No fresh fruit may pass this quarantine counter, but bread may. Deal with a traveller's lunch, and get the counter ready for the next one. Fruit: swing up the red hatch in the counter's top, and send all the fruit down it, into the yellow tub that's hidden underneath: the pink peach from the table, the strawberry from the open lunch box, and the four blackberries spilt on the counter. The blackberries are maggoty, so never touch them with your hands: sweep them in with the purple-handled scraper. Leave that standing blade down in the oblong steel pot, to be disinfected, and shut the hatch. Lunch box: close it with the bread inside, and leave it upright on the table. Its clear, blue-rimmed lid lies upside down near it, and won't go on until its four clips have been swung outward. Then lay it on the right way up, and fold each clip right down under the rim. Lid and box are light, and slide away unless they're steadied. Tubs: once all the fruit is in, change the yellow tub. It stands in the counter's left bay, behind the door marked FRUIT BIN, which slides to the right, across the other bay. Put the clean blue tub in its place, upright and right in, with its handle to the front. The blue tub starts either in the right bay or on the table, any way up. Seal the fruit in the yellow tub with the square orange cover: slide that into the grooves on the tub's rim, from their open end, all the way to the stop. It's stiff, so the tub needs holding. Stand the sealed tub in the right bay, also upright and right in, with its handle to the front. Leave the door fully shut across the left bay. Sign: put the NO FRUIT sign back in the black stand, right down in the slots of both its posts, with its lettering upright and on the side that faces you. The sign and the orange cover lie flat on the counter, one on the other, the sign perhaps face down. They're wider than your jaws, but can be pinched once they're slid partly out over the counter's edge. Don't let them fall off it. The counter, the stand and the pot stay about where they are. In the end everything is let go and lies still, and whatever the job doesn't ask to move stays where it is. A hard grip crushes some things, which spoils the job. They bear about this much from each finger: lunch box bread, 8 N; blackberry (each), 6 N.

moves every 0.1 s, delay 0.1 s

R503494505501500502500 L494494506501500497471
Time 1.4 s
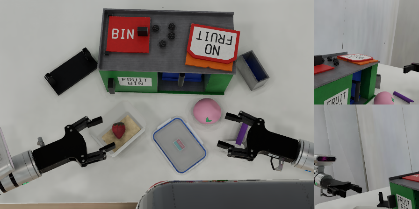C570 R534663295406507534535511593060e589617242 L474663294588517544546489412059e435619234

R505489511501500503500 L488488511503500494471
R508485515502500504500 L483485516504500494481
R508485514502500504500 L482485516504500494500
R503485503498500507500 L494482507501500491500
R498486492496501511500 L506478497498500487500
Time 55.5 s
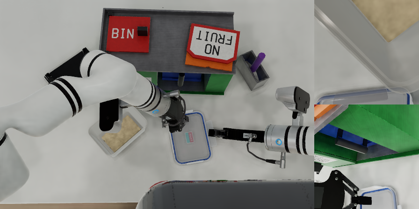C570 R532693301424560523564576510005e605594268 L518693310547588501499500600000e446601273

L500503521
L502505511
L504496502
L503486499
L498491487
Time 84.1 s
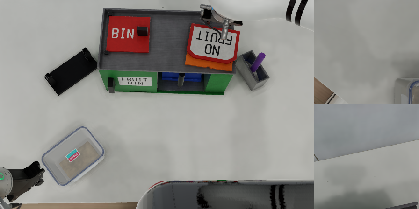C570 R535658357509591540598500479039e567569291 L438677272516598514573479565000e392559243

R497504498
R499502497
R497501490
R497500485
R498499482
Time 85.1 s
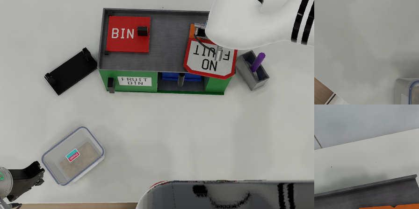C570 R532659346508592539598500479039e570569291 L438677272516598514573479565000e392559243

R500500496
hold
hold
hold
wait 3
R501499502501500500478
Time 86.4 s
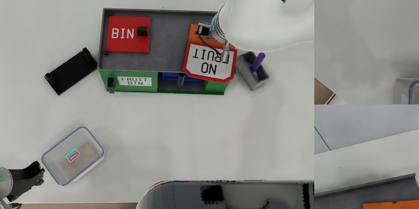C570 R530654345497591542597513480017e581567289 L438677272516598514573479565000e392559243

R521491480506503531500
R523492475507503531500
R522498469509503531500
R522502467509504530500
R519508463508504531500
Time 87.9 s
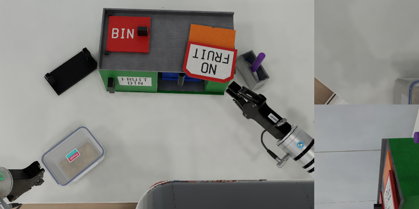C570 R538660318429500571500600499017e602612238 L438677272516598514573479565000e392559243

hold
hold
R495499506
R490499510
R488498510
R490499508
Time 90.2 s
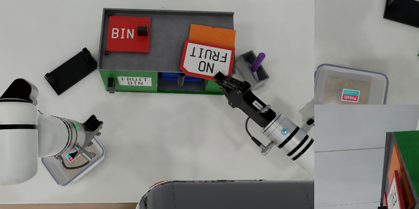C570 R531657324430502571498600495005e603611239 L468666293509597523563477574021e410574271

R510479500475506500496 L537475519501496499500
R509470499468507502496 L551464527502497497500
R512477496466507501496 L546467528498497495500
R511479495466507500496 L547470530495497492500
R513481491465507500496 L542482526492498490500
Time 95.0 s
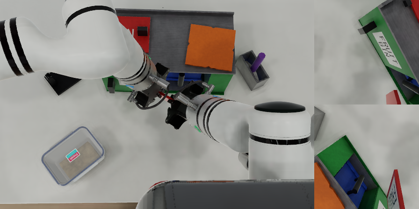C570 R508650307473586544446524420006e579595280 L501656313522596514553476581004e433573285

R500500500500500500515
hold
hold
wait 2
R502492495
R505484491
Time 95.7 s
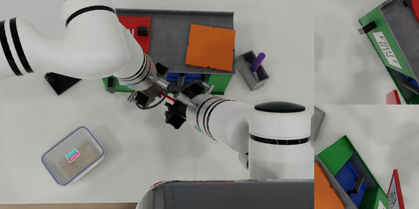C570 R508649307473586544446524420021e579595280 L501656313522596514553476581004e433573285

R506483490
R506485493
R504492496 L484502502503509500496
R502497499 L469503504507518501496
L454502505510523502496
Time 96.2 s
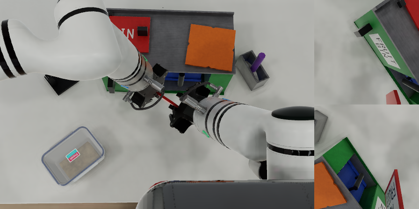C570 R509643303473585544446524420021e578593281 L498657313524596515562473574004e429573283

L452498504511527502496
L450495503511526503496
L452492501512526503496
L453490505512527502496
L451491509511527502496
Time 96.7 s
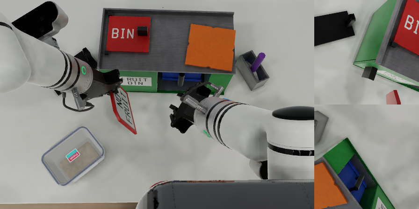C570 R510643303473586544446524420021e578593282 L476655314529593521591466525004e409568271

L454493518512525503496
L459495523513524503496
L468498529515524503496
L474501533516523503496
L481504536516524503496
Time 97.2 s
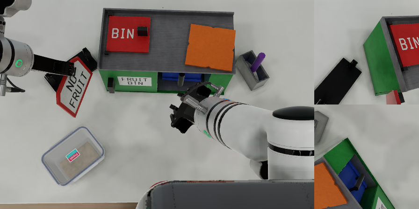C570 R510643303473586544446524420021e578593282 L456652326535589528591474469004e400565260

L485506537515524503496
L488511535513524504496
L492514534511525505496
L499512524507519505496
L505510513505512504496
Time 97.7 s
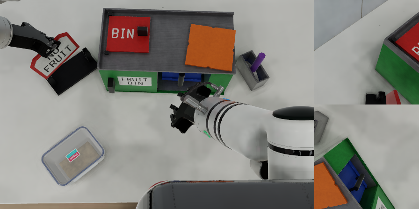C570 R510643303473586544446524420021e578593282 L446658343540586532568495427004e405575265

L505505505503506503496
L501501503
L501498502
L501499502
hold
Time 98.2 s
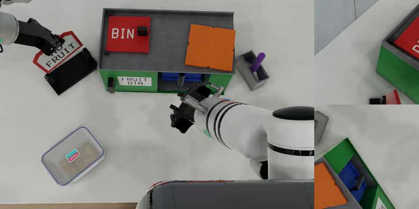C570 R510643303473586544446524420021e578593282 L448659346540586532563500422004e409577268

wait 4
L500502499500501500496
L501504498
L502505498500501499496
L501506498
L499506499
L500506500
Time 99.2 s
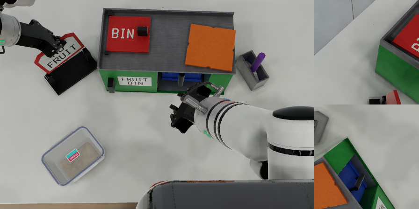C570 R510643303473586544446524420021e578593282 L448661345541586532561501421004e409578268

L500504500
L500504499
L500505499
L499506499
L498507499498500502496
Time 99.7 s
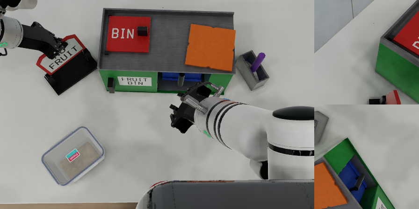C570 R510643303473586544446524420021e578593282 L448663345541585532561500421004e410580268

L497507498497500503496
L499504499498500503496
L500504500498500503496
L501506500497501504496
L502506501496500504496
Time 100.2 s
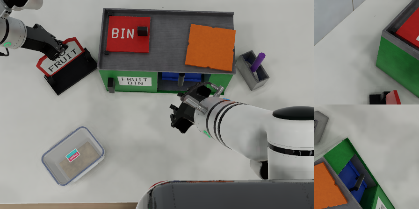C570 R510643303473586544446524420021e578593282 L448666345537588529561500421004e413579271

L502504501497500504496
L502504500498501503496
L501505500498501502496
L501506500498500502496
L501505500
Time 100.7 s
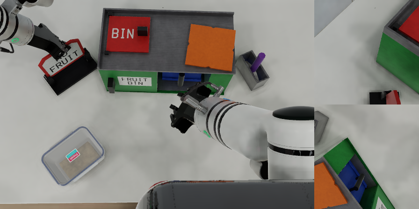C570 R510643303473586544446524420021e578593282 L449668346532591525561500421004e417579275

L501505500
L500505500
L500506500
L500505500
L501505500
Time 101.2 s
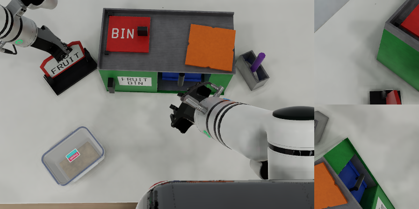C570 R510643303473586544446524420021e578593282 L449671346531592524561500421004e419580276

L500505500
L501505500
L501504500
L501505500
L500505500
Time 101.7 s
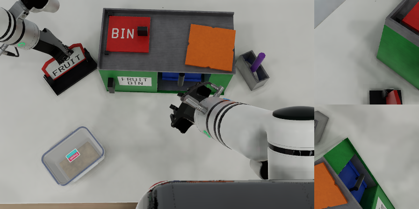C570 R510643303473586544446524420021e578593282 L449673346531592524561500421004e420581276

L501506500
L501504500
L501504500
L501505501
L502506501
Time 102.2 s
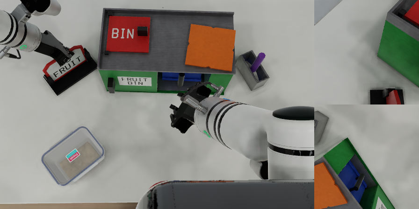C570 R510643303473586544446524420021e578593282 L449676346531592524561500421004e422582276

L502504500
L501502500
L501502500
L500500500
hold
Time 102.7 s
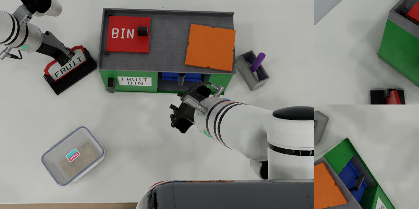C570 R510643303473586544446524420021e579592281 L449677347531592524561500421004e423583277

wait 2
R518498507497499499500 L500500500500500500520
R536496515494499498500 L500500500500500500520
R555495524495501499500 L500500500500500500517
R561495526497501499500
R554497522498502499500 L496487496
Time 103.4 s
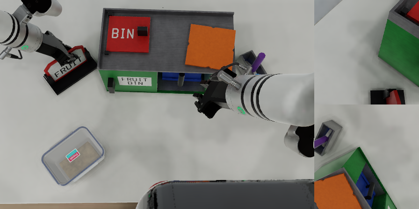C570 R524640309472588538449520416021e593589279 L449677347531592524561500421023e422583276

R540497517498502500500 L492474492
R520499508 L497474481503493500500
R509501503 L501486480503492500500
L511488467503491500500
L522491462505486501500
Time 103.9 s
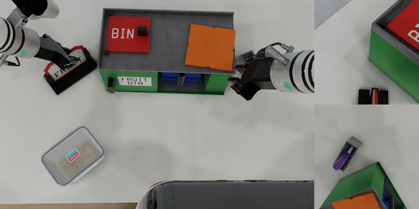C570 R537639315473589537448519417021e607585273 L452667339531591529568500427024e410579269

L535497456506490501500
L542504463506489502500
L550506471505488502500e521541503
L560509483504487500500
L564510491504485497500
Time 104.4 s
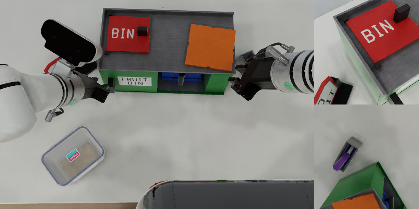C570 R537639315473589537448519417021e607585272 L472668322519588543586506449024e410585264

L567508496505486496500
L568507497505487496500
L567507500505486496500
L568507501504486496500e575514509
L552507505505488496500e559503508
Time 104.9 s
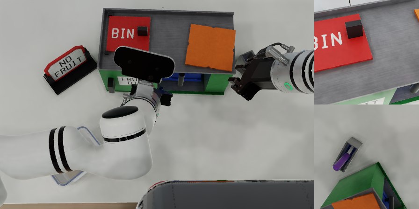C570 R537639315473589537448519417021e607585272 L502673322510584554597503477024e440605268

L536504510507490496500
L516503507504494498500
L509500500e508498502
L502499500
hold
